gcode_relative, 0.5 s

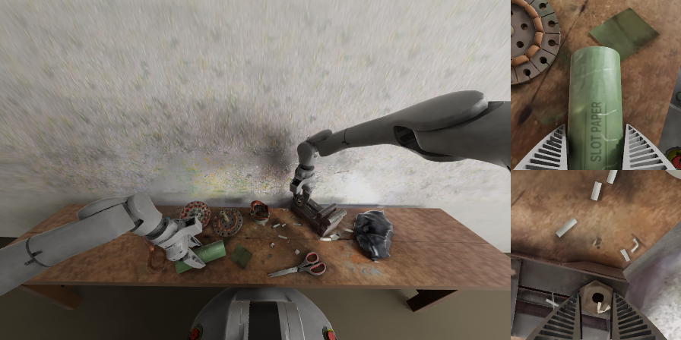R 603 -215 75, 10 -9 -99, 70 72 0, 36. L 337 248 33, 13 -30 -94, -93 -38 -1, 65. Base. Camera 41 26 638, 84 1 -54, 1 -100 0

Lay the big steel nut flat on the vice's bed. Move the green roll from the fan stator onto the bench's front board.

T1 G91 G1 X-0.3 Y0.4 Z0.0 A0.0 B0.0 C0.0 S28.6
T2 G91 G1 X0.2 Y-0.5 Z0.1 A0.0 B0.0 C0.0 S60.9
